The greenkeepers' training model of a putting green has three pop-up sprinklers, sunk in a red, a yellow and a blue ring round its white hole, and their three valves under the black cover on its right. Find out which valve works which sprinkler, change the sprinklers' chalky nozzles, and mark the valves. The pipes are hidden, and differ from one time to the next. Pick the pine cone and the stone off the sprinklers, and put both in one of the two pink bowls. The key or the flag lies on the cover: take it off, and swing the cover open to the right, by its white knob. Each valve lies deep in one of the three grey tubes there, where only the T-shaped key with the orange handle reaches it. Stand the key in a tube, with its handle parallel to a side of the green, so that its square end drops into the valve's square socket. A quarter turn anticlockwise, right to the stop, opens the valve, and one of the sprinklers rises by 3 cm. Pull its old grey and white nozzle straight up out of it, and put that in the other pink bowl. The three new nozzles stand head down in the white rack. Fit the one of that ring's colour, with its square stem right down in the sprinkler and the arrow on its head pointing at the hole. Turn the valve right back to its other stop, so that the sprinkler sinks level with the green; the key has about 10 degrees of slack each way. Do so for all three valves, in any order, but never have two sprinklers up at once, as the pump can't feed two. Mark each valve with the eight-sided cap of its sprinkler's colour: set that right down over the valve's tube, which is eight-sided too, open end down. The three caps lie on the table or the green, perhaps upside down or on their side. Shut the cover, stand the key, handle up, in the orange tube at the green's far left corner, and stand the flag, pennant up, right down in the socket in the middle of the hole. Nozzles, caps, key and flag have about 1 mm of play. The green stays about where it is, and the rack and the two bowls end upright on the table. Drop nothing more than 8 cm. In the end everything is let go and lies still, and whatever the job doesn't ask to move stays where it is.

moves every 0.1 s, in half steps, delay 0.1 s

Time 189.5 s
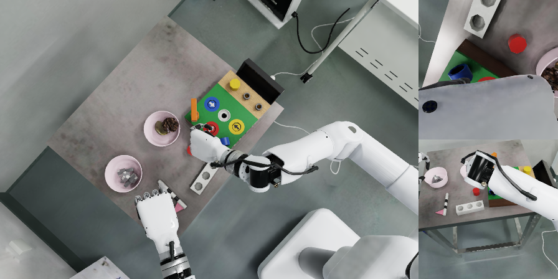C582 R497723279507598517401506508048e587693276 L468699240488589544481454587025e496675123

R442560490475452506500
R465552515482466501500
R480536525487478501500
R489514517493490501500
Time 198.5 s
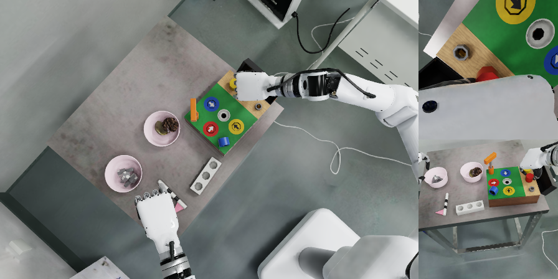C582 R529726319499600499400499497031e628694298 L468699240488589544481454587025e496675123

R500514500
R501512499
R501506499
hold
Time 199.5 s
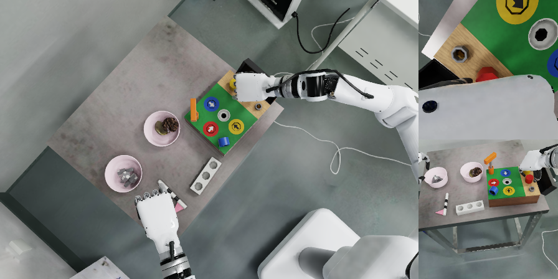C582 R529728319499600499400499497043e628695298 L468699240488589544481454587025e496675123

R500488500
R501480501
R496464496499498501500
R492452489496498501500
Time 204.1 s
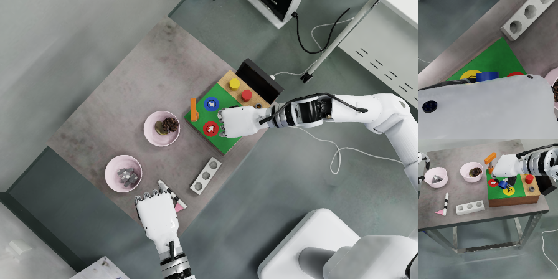C582 R518721290487599491403486482032e622699295 L468699240488589544481454587025e496675123

R555498547576506511490
R555500544575506510490
R555502544574508509490
R552506541569506510490
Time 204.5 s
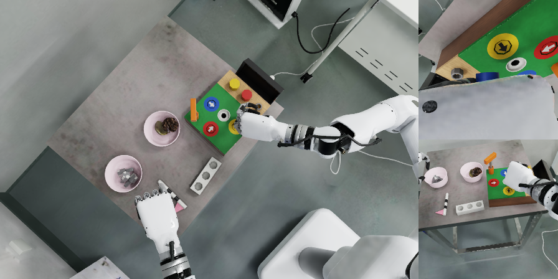C582 R529720301481585549403489480032e635702296 L468699240488589544481454587025e496675123

R551510540566506510490e557540483
R541520530548506506490e547538482
R531534517533504501490
R516526510516502501490
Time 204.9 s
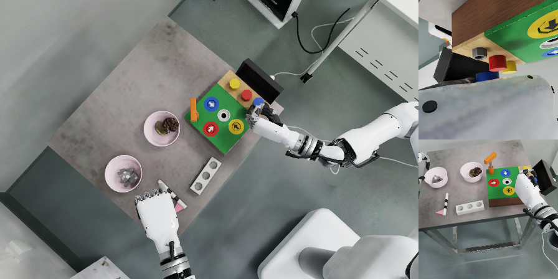C582 R537721309479553582402492480032e644708294 L468699240488589544481454587025e496675123

R507522504503500500490
R500506500
hold
hold
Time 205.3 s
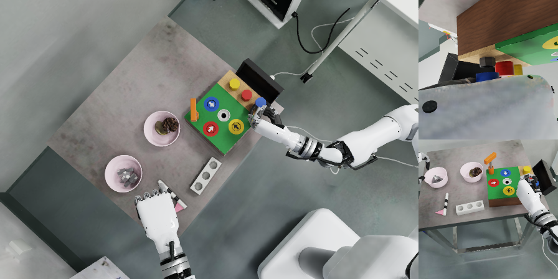C582 R539724309479550584402493480032e646710292 L468699240488589544481454587025e496675123

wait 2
R497502497
R499506496499498501490
R499512496
R501514499
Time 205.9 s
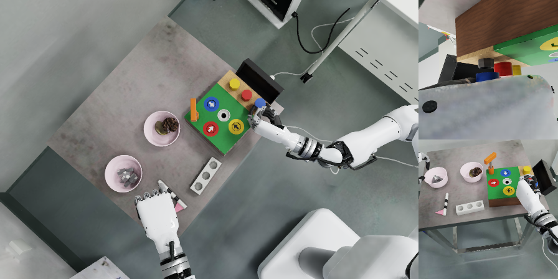C582 R539725309478550584402492480032e646711292 L468699240488589544481454587025e496675123

R500514500
R500514500
R499512499
R500516497
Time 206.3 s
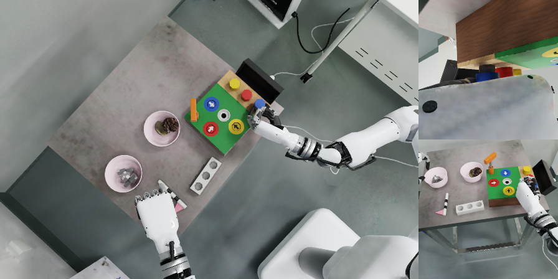C582 R539727309478550584403492479032e647711292 L468699240488589544481454587025e496675123

R501518499
R500516500
R500506500
hold
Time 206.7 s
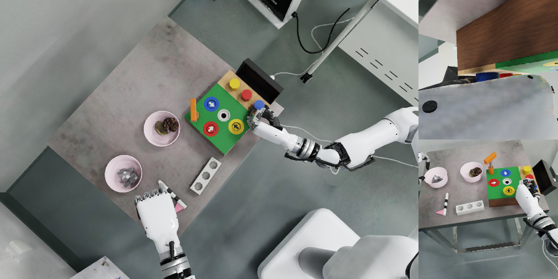C582 R539729309478550584403492479032e647712291 L468699240488589544481454587025e496675123

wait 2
R500502500500500500522
R500500500500500500522
R501498499499500499515
R500496497500500500505
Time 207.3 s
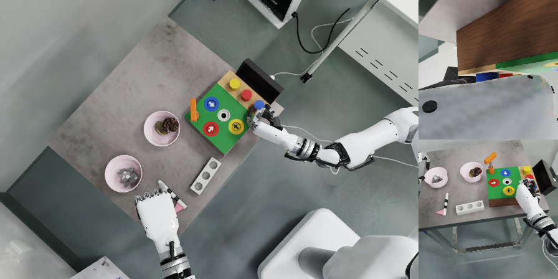C582 R539730309478550584402492479043e647712291 L468699240488589544481454587025e496675123

R499490496
R499484493
R500470483
R500460477
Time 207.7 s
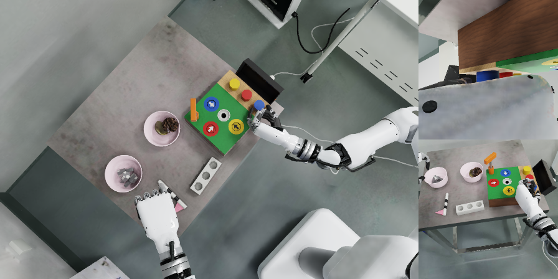C582 R539728308479550584402492480044e647712291 L468699240488589544481454587025e496675123

R506464480490498507500
R514472483479498513500
R534490494463500520494
R547506501449500525494
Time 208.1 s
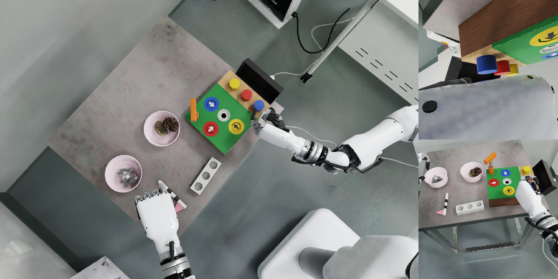C582 R541722304474558577404483480044e650710292 L468699240488589544481454587025e496675123

R559518511442500530490
R565520517438502531491e608478478
R565526528436502530490e603468473
R561536530433500530493
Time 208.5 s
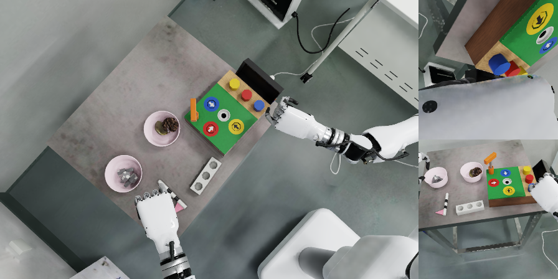C582 R550722306455577544412452494032e667706289 L468699240488589544481454587026e496675123

R558532544435504528490
R554530548438504528492
R548528548438502531490
R545530548436502530493
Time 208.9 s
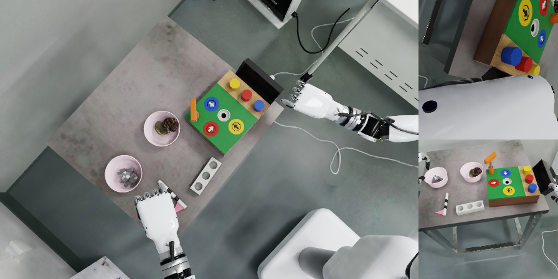C582 R559725313434575504428435523017e681698285 L468699240488589544481454587026e496675123

R537528545436502530495
R527524544435500531500
R511518542435500534495
R496510541436502535500e475564489
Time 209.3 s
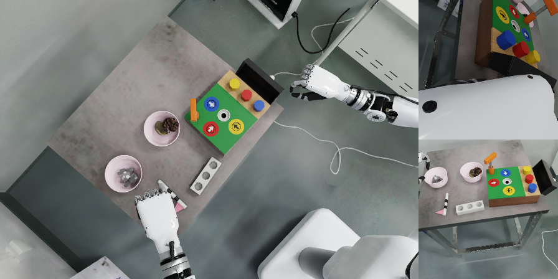C582 R566729323418550472443438555003e684699283 L468699240488589544481454587026e496675123

R483504534438500534500e463572489
R476514524439498532500
R467504516458500525500
R465496507470500518500
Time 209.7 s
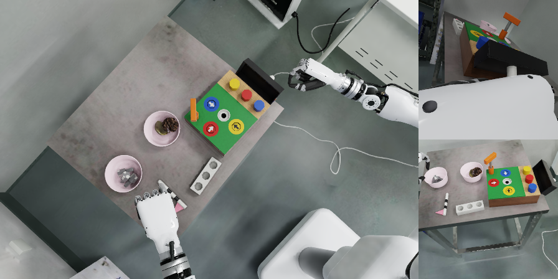C582 R563731330410515458456456578000e678710281 L468699240488589544481454587026e496675123

R465494490483498511500
R465498484496500504500
R472496483
R479494487
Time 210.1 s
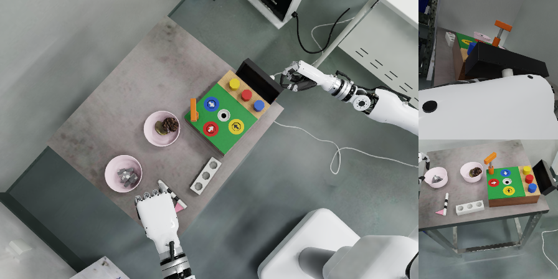C582 R557732328410505457459462583000e673715281 L468699240488589544481454587026e496675123

R487496493
R494496497
R499496499
R499496499
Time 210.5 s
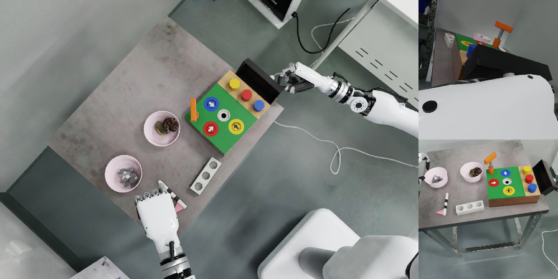C582 R555731327410505457459462583000e672716281 L468699240488589544481454587026e496675123

R499496499
R499496499
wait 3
R497496497
R494494494
R492484492507500493500
R489476489516500487500
R487466484523498480500
